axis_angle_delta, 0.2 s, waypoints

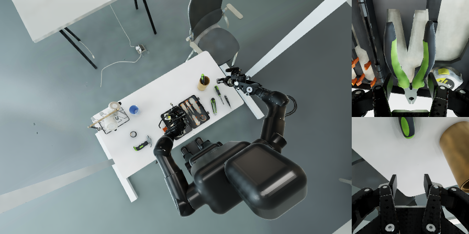R 467 -427 121, 51 -7 -86, 34 93 13, 47. L 403 30 62, 32 -12 -94, -2 99 -13, 57. Camera 259 119 1180, 13 -7 -99, -53 -85 -1

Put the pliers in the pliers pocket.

right position: -0.3 0.0 -1.3; rotation: -0.46 0.57 0.68 4.3; gripper: 4.6
left position: 0.0 -0.7 -0.9; rotation: -0.32 -0.22 -0.92 0.3; gripper: 3.9
